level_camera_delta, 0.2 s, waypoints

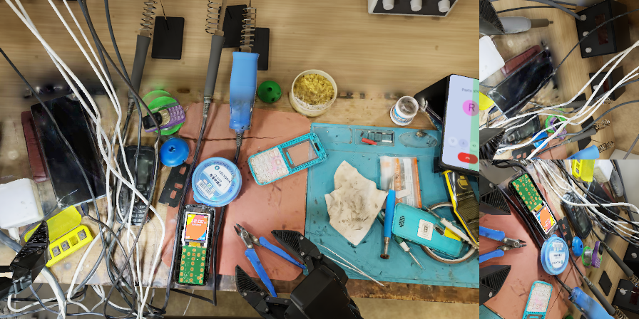R 32 719 71, -54 61 57, 72 0 69, 64. L -284 633 120, 22 60 77, 95 3 -30, 108. Camera 752, 0 96 27, 100 0 0

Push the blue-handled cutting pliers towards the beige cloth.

R498511501500500500497
